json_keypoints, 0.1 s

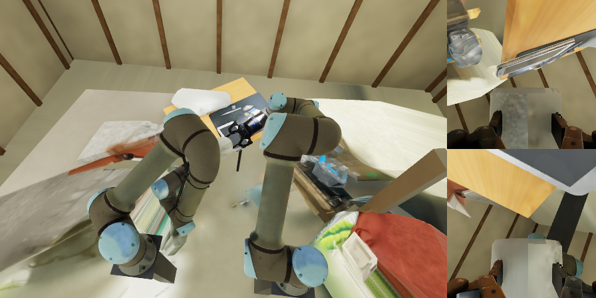R 526 -9 842, -62 74 -28, -63 -67 -39, 56. L 455 57 839, 77 -62 -16, 63 68 39, 56. Camera -139 -29 1760, 56 4 -83, 11 -99 3
{"right": {"points": [599.5, -97.9, 875.8, 549.4, 16.1, 857.2, 501.7, -35.0, 827.5]}, "left": {"points": [362.7, 131.7, 858.4, 478.6, 83.1, 853.8, 431.4, 31.9, 824.6]}}

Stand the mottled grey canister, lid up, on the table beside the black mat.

{"right": {"points": [607.3, -76.2, 880.0, 554.4, 35.4, 856.4, 507.4, -17.8, 830.8]}, "left": {"points": [370.8, 142.3, 864.9, 487.3, 96.6, 853.9, 440.5, 44.2, 828.7]}}
